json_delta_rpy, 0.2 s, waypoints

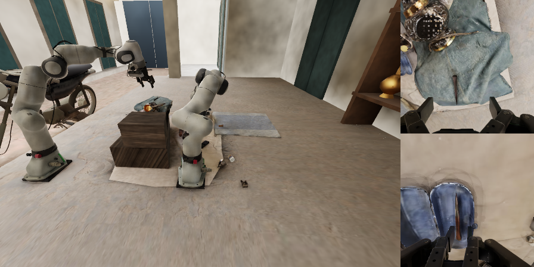R 541 -499 34, -46 5 -88, -11 -99 1, 24. L 537 -60 415, 29 -8 -95, 26 97 0, 88. Camera -814 -565 745, 87 5 -49, 5 -100 0

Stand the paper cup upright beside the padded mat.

{"right": {"position": {"x": -13.7, "y": -33.7, "z": 34.6}, "rotation": {"roll": 2.3, "pitch": -5.9, "yaw": 0.5}, "grip": 0.39}, "left": {"position": {"x": -0.1, "y": -0.2, "z": 0.0}, "rotation": {"roll": 0.0, "pitch": 0.1, "yaw": 0.0}}}
